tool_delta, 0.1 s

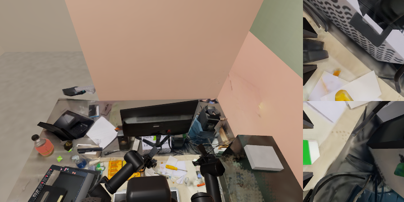R 374 1194 478, -26 88 40, 84 -1 55, 71. L 29 1220 472, 38 86 33, 65 0 -76, 45. Camera 1253, 1 73 68, 100 -2 0

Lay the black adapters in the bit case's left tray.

R500500500500500500499 L514497482500501500455
